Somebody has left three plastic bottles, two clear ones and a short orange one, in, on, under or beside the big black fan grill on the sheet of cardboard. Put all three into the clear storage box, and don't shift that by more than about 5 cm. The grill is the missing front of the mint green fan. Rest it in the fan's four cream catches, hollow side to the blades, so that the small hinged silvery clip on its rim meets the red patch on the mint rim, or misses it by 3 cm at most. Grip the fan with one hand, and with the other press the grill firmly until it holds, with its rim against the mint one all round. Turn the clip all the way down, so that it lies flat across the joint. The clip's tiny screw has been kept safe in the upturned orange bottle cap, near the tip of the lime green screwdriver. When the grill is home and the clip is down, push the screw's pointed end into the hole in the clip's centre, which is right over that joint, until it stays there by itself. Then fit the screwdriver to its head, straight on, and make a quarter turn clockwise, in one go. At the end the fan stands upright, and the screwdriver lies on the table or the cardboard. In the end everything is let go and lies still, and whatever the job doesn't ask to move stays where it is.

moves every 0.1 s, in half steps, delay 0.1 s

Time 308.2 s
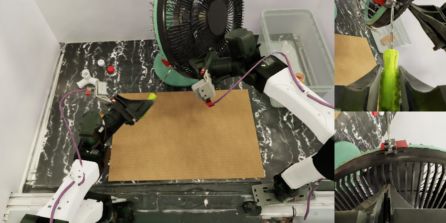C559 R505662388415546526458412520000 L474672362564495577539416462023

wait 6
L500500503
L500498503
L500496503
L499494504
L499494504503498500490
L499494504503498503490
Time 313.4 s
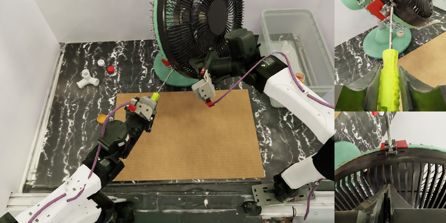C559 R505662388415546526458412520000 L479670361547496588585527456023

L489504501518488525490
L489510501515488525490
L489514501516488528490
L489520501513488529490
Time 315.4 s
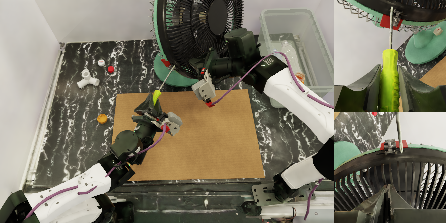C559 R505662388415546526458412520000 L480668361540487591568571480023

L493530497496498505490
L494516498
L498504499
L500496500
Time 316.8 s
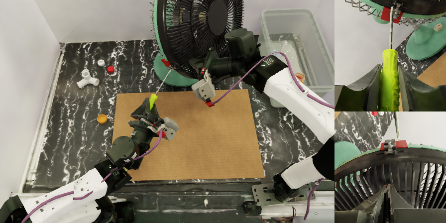C559 R505662388415546526458412520000 L476669358539486591568570481023

L494526508488512511490
L502524507487516510490
L505518507488518508490
L501512506489518507490
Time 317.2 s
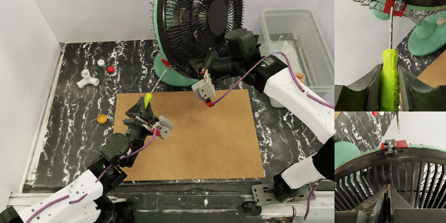C559 R505662388415546526458412520000 L473672360541491591564573478023

L506506502490514502490
L513500497493514499490
L517496495494512498490
L513494497496508499490
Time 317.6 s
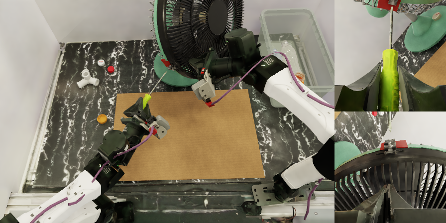C559 R505662388415546526458412520000 L473673360545495589562574473023

L508490499497506497490
L506488499497504497490
L506486499
L503488500
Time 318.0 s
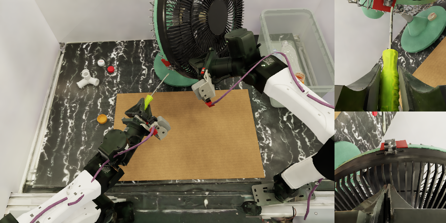C559 R505662388415546526458412520000 L474673360547496588561574471023

L500494500
hold
hold
hold
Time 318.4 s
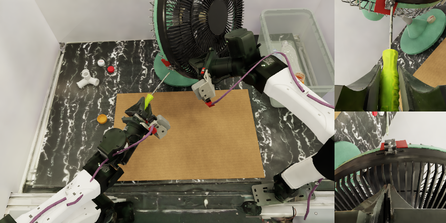C559 R505662388415546526458412520000 L474672360547496588562573470023

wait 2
L500500500496502489490
L502502501491502480490
L502504501485504467490
L506506499480506458490
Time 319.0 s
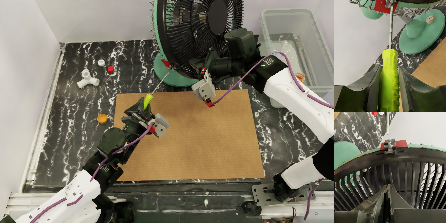C559 R505662388415546526458412520000 L473673360547496588566568468023

L508506499477508453490
L511506496475508449490
L512504494473508447490
L512504494473508447490
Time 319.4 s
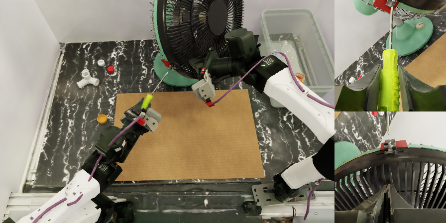C559 R505662388415546526458412520000 L473674361547496588578548460023

L512504494472510446490
L512504494472510446490
L514502496472510446490
L516502493472510446490
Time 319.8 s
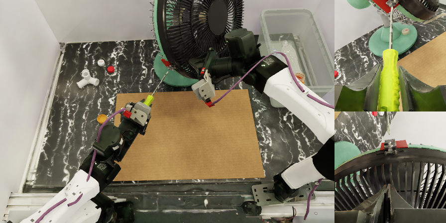C559 R505662388415546526458412520000 L474674360548495588586522454023

L516502493472510446490
L515502494472510446490
L515502494470510448490
L513502493470510448490
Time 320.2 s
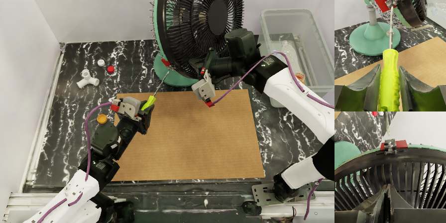C559 R505662388415546526458412520000 L475674360549495587587494451023

L516500493470510448490
L515500494470510448490
L515500494470508448490
L514502496470508448490
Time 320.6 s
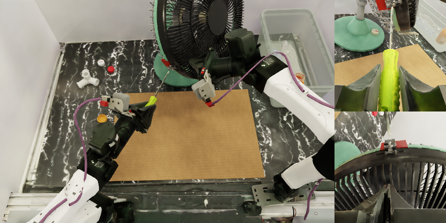C559 R505662388415546526458412520000 L476673360550495587581466452023

L514502496470508448490
L512500494470508448490
L512500494473508447490
L512498494473510447490
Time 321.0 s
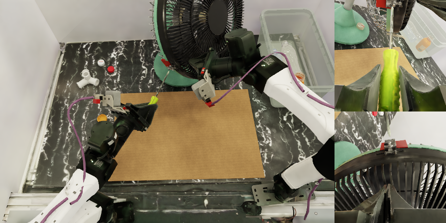C559 R505662388415546526458412520000 L476672359550496586569441457023

L511502496475508451490
L508508496474508456490
L509512495478508464490
L507514495481506469490
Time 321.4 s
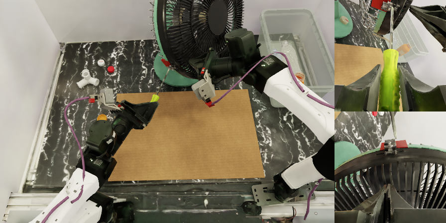C559 R505662388415546526458412520000 L477670359551494586553423463023

L505518497485506477490
L505520497489504486490
L504522498492502491490
L504522498495502496490
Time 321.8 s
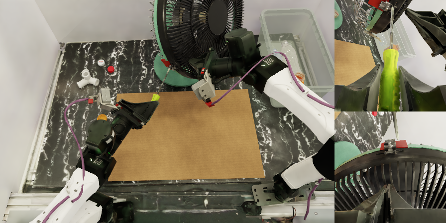C559 R505662388415546526458412520000 L477669359552494585544417467023

L504524498
L503524500
L503522500
L501512498
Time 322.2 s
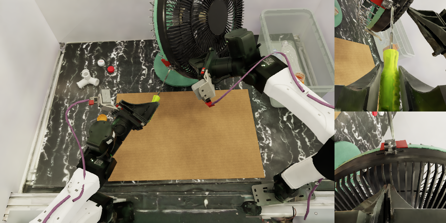C559 R505662388415546526458412520000 L477672359552495585544416469023

hold
L501496498
hold
hold
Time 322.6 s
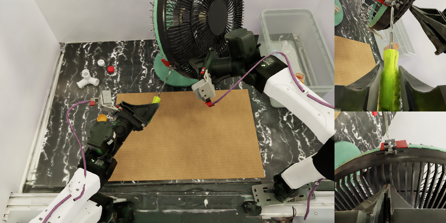C559 R505662388415546526458412520000 L478672359553494585543416468023

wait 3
L499500502
L500500503
hold
hold
L502500504
L502500504
L502498504
L500494503
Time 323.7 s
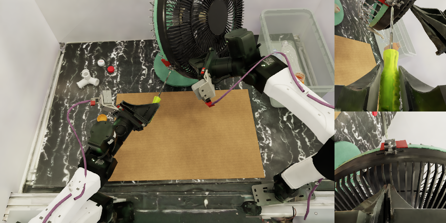C559 R505662388415546526458412520000 L478673359553496585544416469023

L499492502
L500492500
L500492500
L500494500
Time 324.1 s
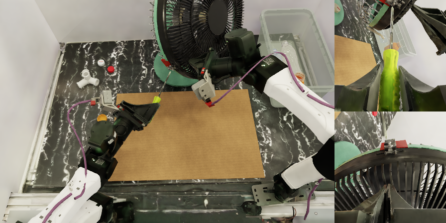C559 R505662388415546526458412520000 L478673359553495585543416468023

L500494500
L500494500
L500494500
L500494500
L500494500
L500496500
L500494500
L500496500
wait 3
